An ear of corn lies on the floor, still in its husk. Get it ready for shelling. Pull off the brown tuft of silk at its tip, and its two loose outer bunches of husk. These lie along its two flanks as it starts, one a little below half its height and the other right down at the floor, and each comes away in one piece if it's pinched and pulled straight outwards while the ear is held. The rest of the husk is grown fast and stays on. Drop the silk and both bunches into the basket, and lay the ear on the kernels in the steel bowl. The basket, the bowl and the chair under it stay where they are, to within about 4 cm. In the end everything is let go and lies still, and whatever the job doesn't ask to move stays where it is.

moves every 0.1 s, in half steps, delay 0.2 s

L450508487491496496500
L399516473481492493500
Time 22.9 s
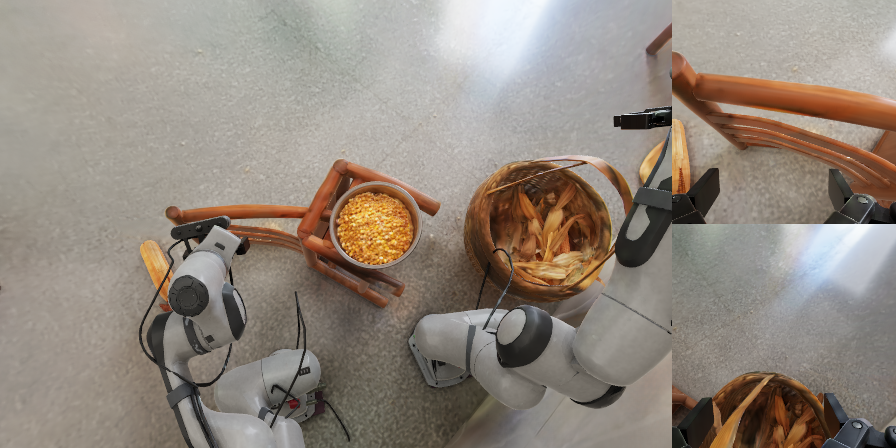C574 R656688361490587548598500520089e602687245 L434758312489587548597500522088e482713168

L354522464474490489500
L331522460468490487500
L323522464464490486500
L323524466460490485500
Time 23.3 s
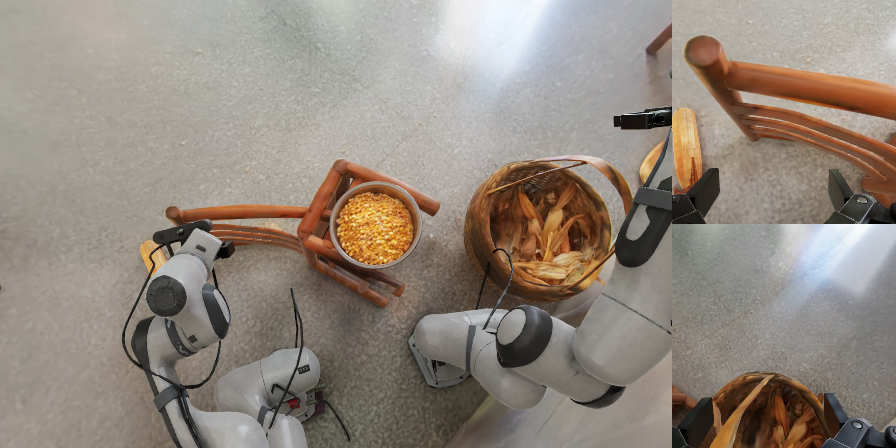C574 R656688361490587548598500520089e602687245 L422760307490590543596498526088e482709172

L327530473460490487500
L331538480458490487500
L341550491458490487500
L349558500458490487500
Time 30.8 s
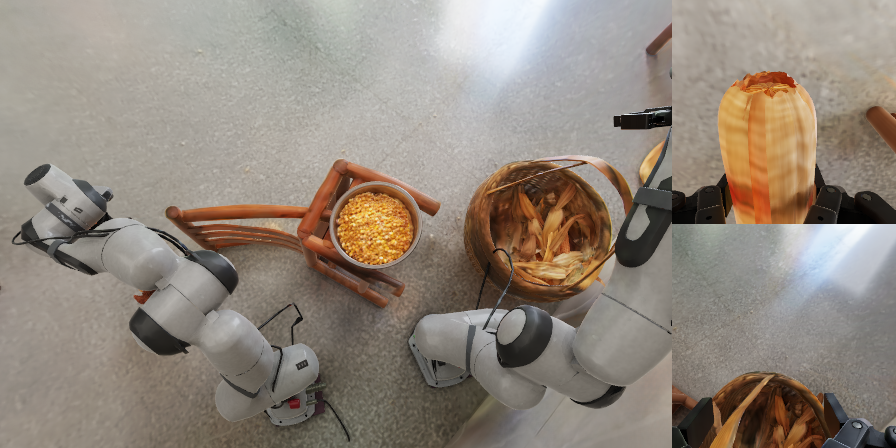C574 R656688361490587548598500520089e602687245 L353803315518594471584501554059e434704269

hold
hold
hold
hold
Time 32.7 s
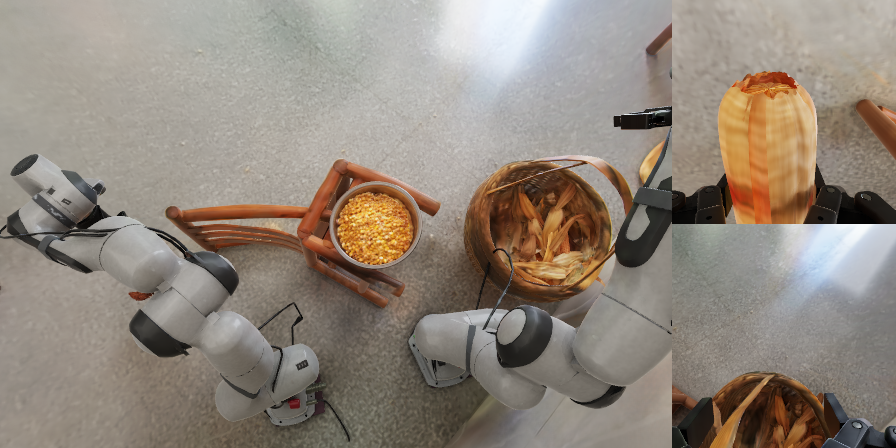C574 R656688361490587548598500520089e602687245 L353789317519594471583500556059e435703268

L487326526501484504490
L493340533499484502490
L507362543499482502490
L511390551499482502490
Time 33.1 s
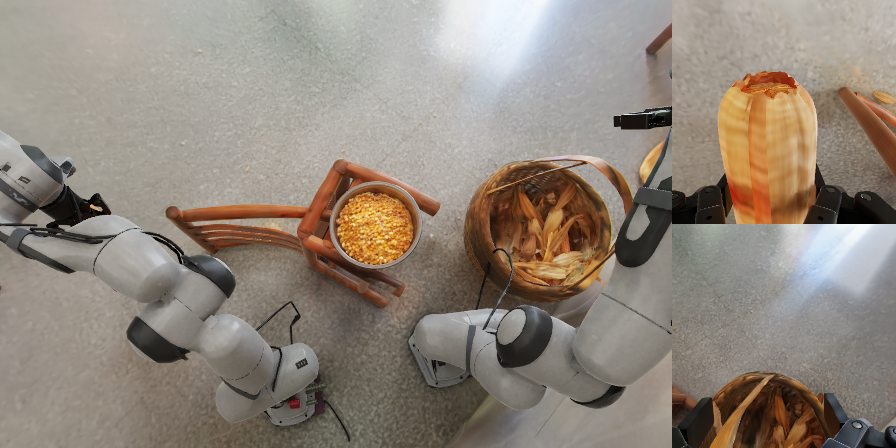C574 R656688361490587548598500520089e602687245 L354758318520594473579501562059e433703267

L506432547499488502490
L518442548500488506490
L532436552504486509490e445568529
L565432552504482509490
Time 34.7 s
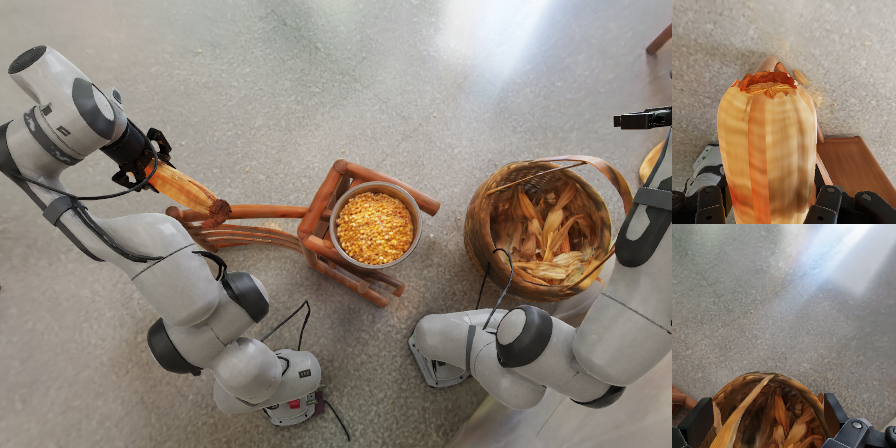C574 R656688361490587548598500520089e602687245 L412723340523596484546504589059e451692258

L683516536507466504490
L680510537508466502490
L680508539508466502490
L678508545508464500490
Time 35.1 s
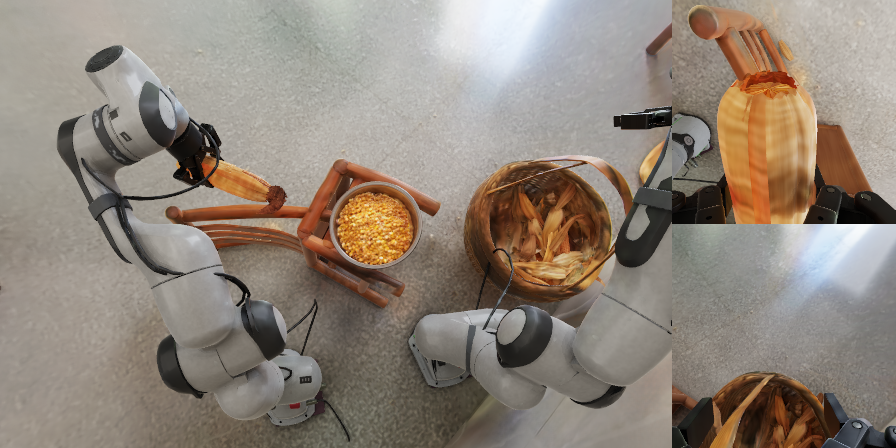C574 R656688361490587548598500520089e602687245 L440726345524596486532506594059e458688248

L679508549508464500490
L681506552508464500490
L680504554509464498490
L680502554509464498490
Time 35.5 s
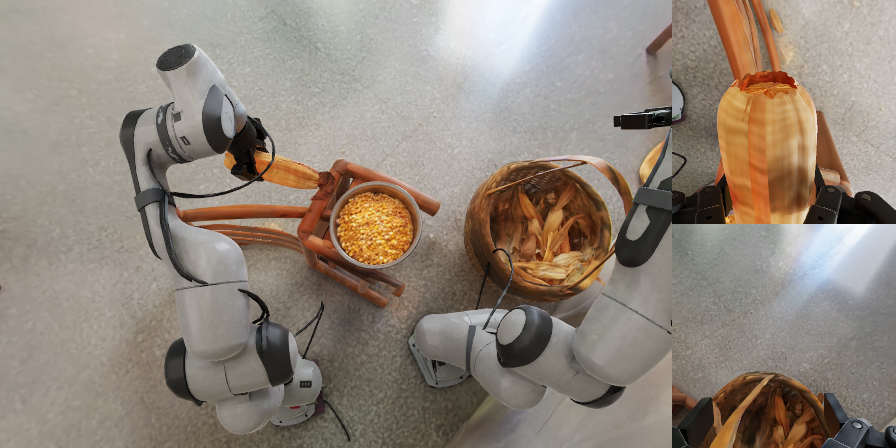C574 R656688361490587548598500520089e602687245 L467727349522597490518506598059e463686243

L680500556509464498490
L679498558509464498490
L680500564507464498490
L678500570507464498490
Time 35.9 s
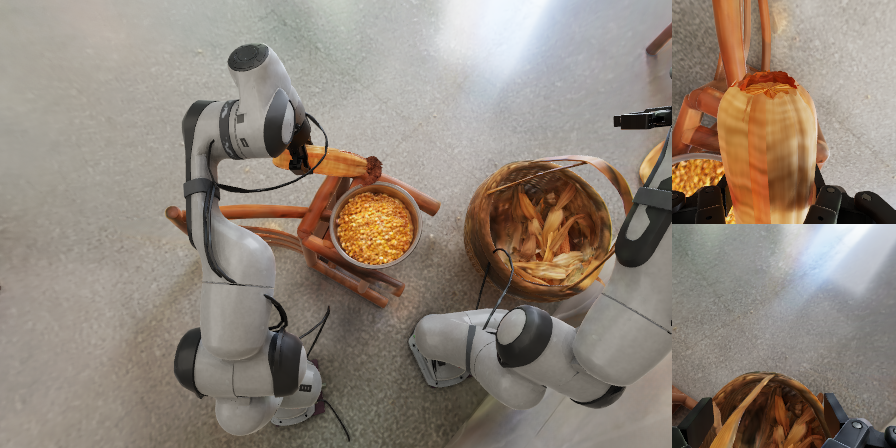C574 R656688361490587548598500520089e602687245 L494727354521598496502504600059e467686243

L679498576506464500490
L679498582506464502490
L680496585506464502490
L684494588506466500490
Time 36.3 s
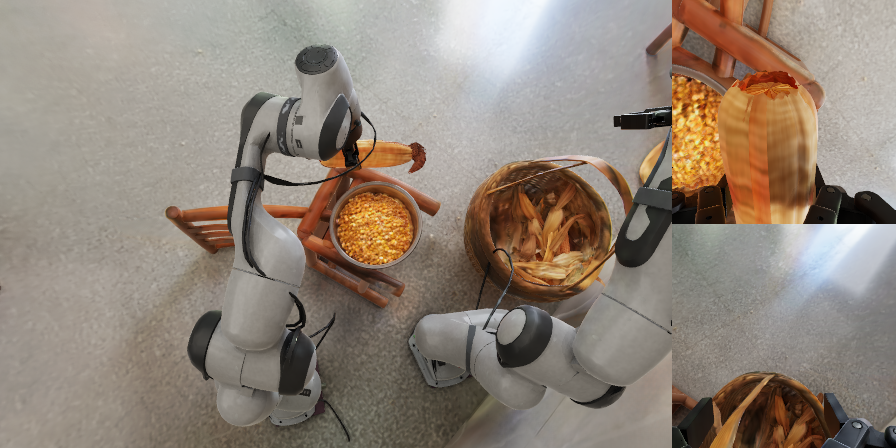C574 R656688361490587548598500520089e602687245 L521728358521598500486503599059e472688248

L630494578506474500490
L577494568507482498490
L533492556505488497490
L509488546505492497490
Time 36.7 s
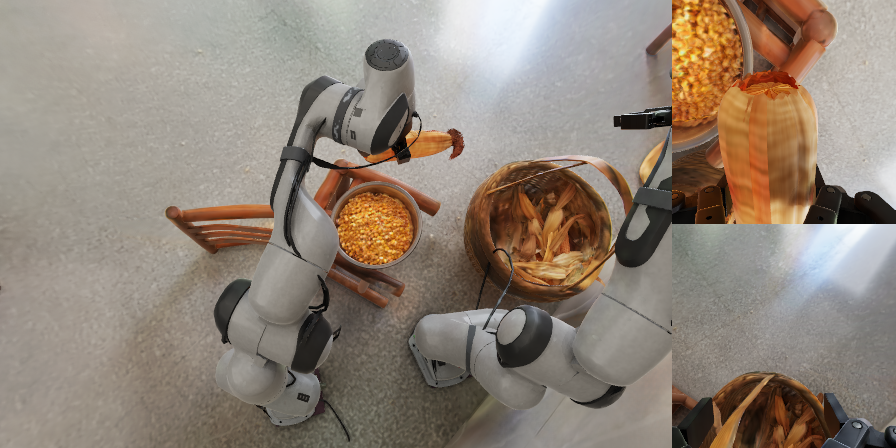C574 R656688361490587548598500520089e602687245 L545729363518598503473502596059e479692258

L503486536505494497490
L503488530505496497490
L502492525
L502498517
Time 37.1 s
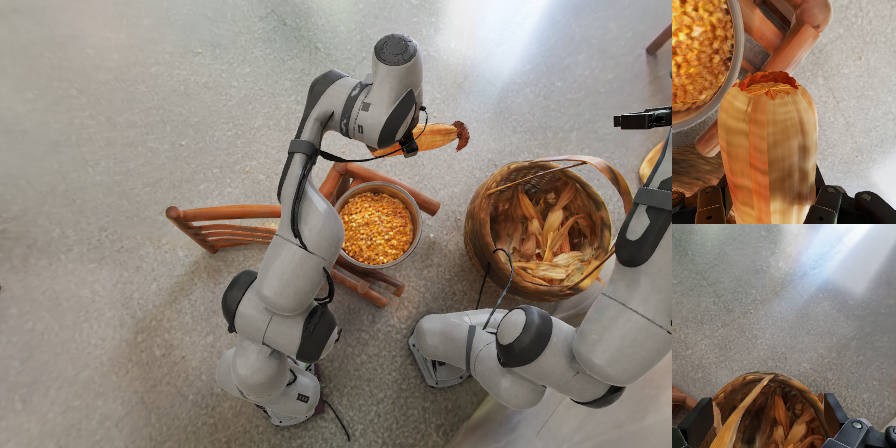C574 R656688361490587548598500520089e602687245 L547728367519598505470501595059e481694262

L503500511
L503502505
hold
hold
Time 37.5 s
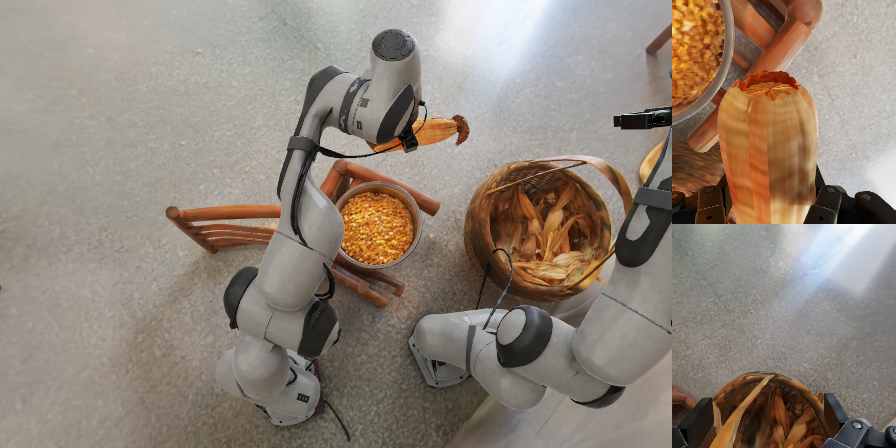C574 R656688361490587548598500520089e602687245 L547728370520598506469500595059e481695264

hold
hold
hold
hold
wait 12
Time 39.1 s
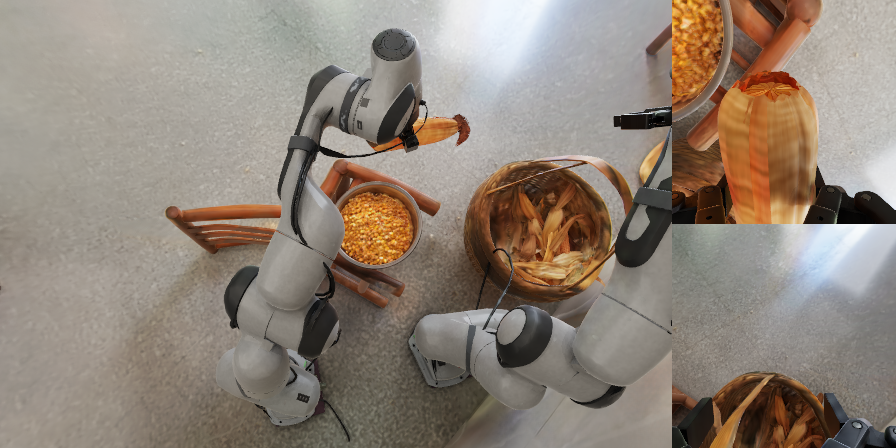C574 R656688361490587548598500520089e602687245 L548727370520598506469500595059e481695264

hold
hold
hold
hold
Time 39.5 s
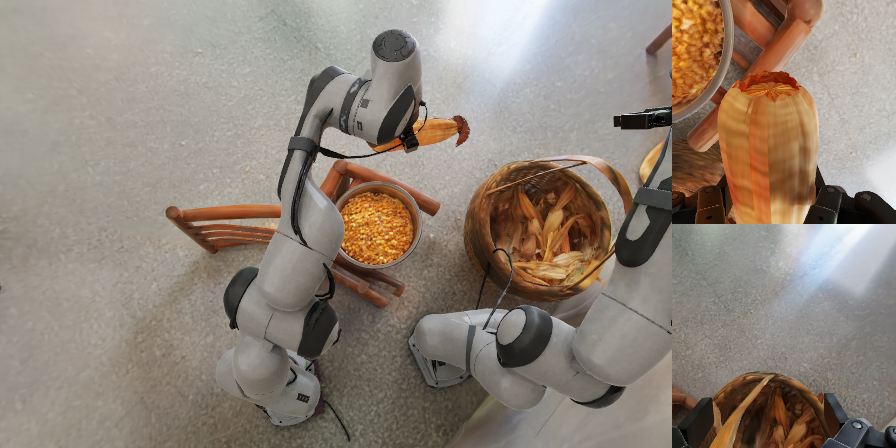C574 R656688361490587548598500520089e601687245 L548728369520598506469500595059e481695264

R498500501e500500500
R489498503499504502500e497500503
R477498508497508505500e492498506
R461496515494512509500e489496511
R447496519491518512500e483496518
R434498522488522515500e477494523
R424500523485528519500e473492530
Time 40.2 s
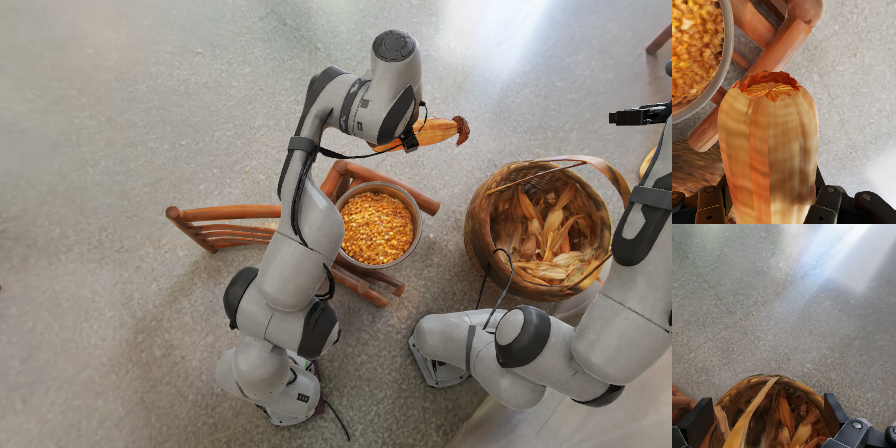C574 R653687363490587548598502517089e601687245 L547728369520598506469500595059e481695264

R414504527482532522500e472492536
R407506529479536524500e470492542
R403510532477538525500e471494546
R398514533473542526500e472494553
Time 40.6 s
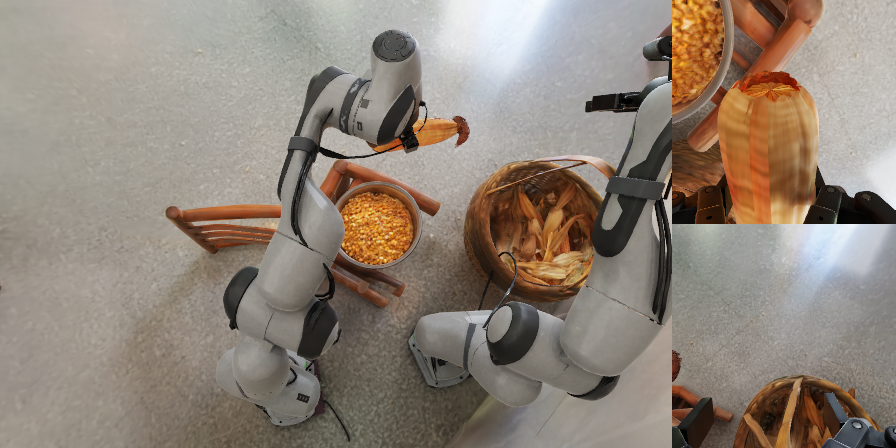C574 R640687367488589544599511505089e597686248 L547728369520598506469500595059e481695264

R394518534471544525500e475496557
R394522534468546527500e476498560
R392526534466548526500e477498562
R393528530466550528500e481500563
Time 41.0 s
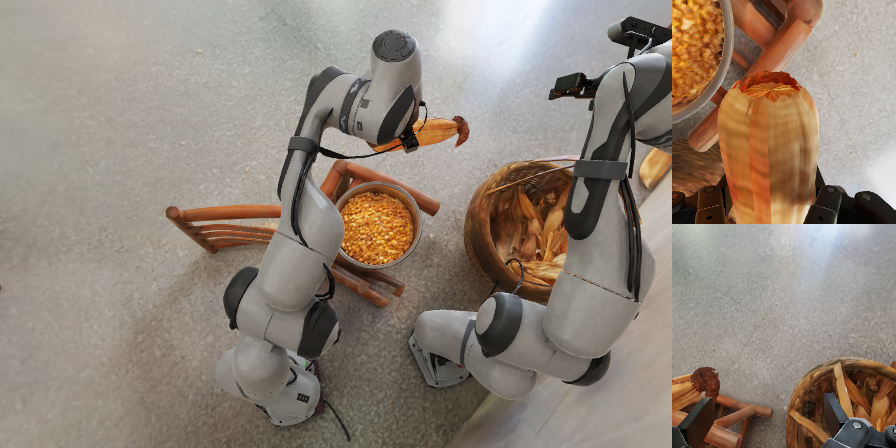C574 R623691372484592535596523483089e593685253 L547728369520598506469500595059e481695264

R394530526464552528500e486502562
R397532522462552527500e490504561
R398532517460552525500e492504562
R402530511458550524500e496506561
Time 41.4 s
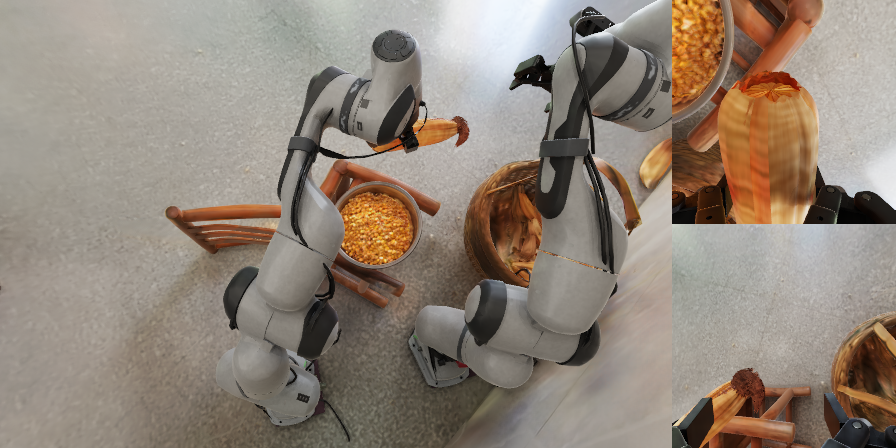C574 R605696377479595524585530457089e590685260 L547728369520598506469500595059e481695264

R407528507459550522500e501508560
R412524504459548520500e504508557
R419518499459546520500e507508553
R425514495460544518500e509510552
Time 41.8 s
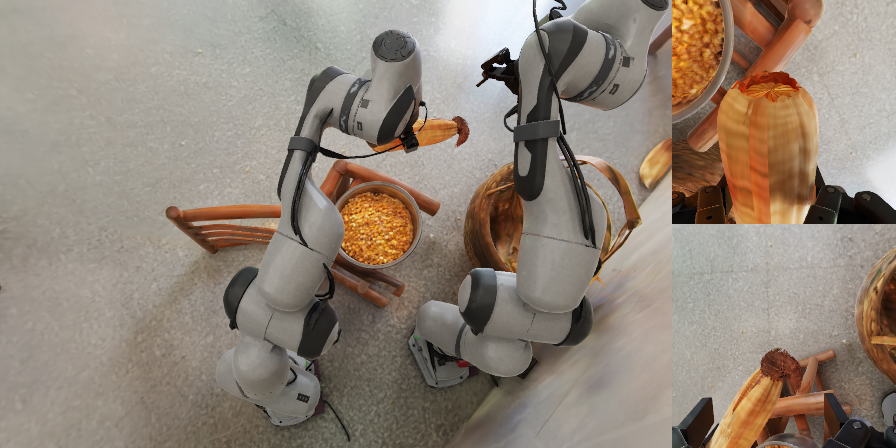C574 R589703379473596511568527432089e588686266 L547728369520598506469500595059e481695264

R432510492460540516500e510510548
R439504490463538515500e511510544
R443500487465534514500e512510540
R452496485468530512500e513508537
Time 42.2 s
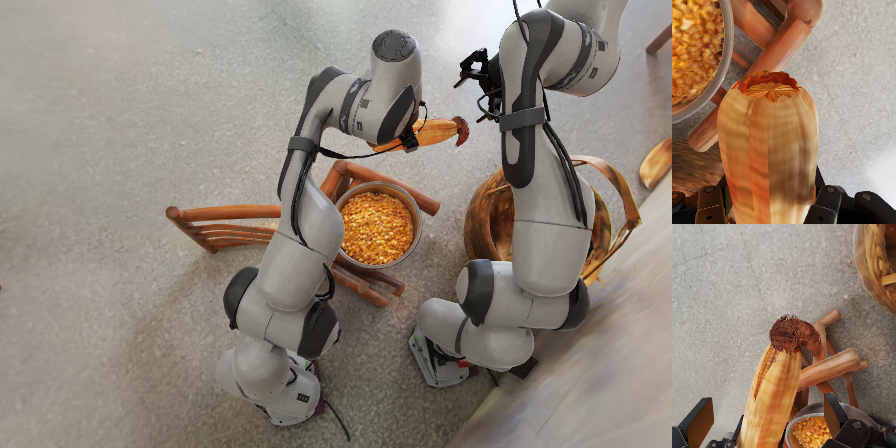C574 R577707379467595500550517415089e588686271 L547728369520598506469500595059e481695264

R460492485473526509500e512508532
R469490486475522508500e511508528
R474488487480518507500e512506524
R482488489484512506500e511506520
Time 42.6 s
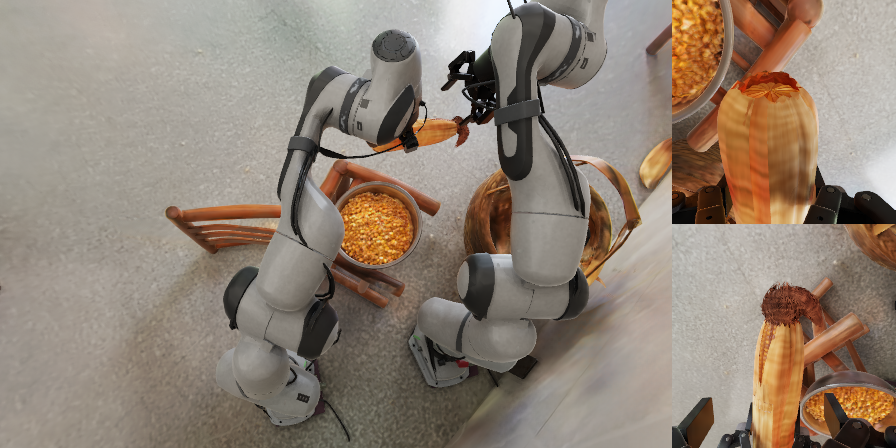C574 R570709378463592492537507407089e589687275 L547728369520598506469500595059e481695264

R489488493488508505500e510504517
R496488493493504504500
R498486493495504505500
R498486493495502505500
